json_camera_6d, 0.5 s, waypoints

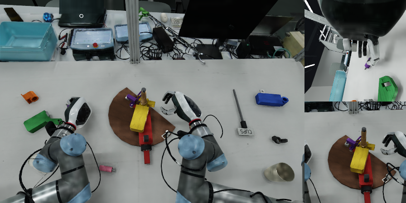R 56 12 828, -91 -2 41, 23 -85 47, 35, tips -29 111 191, -30 160 192, -52 159 185, -19 106 114, -62 116 85. L -416 32 893, -46 20 86, -54 71 -45, 35, tips -66 -103 177, -64 -158 180, -84 -159 173, -37 -102 119, -79 -117 77. Camera 844, 5 -50 -86
{"right": {"position": [0.056, 0.012, 0.828], "rotation": [-0.341, -0.522, -0.782, 0.230, -0.853, 0.469], "gripper": 0.035, "thumb": [-0.029, 0.111, 0.191], "index": [-0.030, 0.160, 0.192], "middle": [-0.052, 0.159, 0.185], "ring": [-0.019, 0.106, 0.114], "little": [-0.062, 0.116, 0.085]}, "left": {"position": [-0.416, 0.032, 0.893], "rotation": [0.704, 0.673, 0.226, -0.537, 0.713, -0.450], "gripper": 0.035, "thumb": [-0.066, -0.103, 0.177], "index": [-0.064, -0.158, 0.180], "middle": [-0.084, -0.159, 0.173], "ring": [-0.037, -0.102, 0.119], "little": [-0.079, -0.117, 0.077]}}

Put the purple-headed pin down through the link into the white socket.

{"right": {"position": [0.056, 0.013, 0.828], "rotation": [-0.341, -0.522, -0.782, 0.230, -0.853, 0.469], "gripper": 0.040, "thumb": [-0.029, 0.111, 0.190], "index": [-0.030, 0.160, 0.192], "middle": [-0.052, 0.159, 0.185], "ring": [-0.018, 0.106, 0.114], "little": [-0.062, 0.116, 0.085]}, "left": {"position": [-0.423, 0.038, 0.909], "rotation": [0.705, 0.673, 0.226, -0.537, 0.714, -0.450], "gripper": 0.042, "thumb": [-0.066, -0.104, 0.177], "index": [-0.064, -0.158, 0.180], "middle": [-0.084, -0.159, 0.173], "ring": [-0.037, -0.102, 0.119], "little": [-0.079, -0.117, 0.077]}}
